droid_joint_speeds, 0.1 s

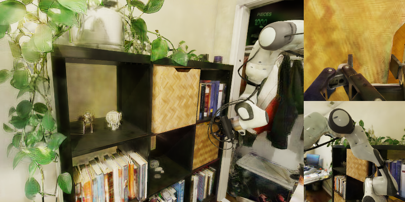R joints -20 40 -10 -120 139 130 -68, 613 -251 276, 89 6 -46, 46 -2 89, 59. Camera 78 695 646, 77 -61 -18, -61 -79 3

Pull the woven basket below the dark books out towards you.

[0.15, -0.25, 0.03, 0.06, -0.65, 0.95, 0.76, 0.34]
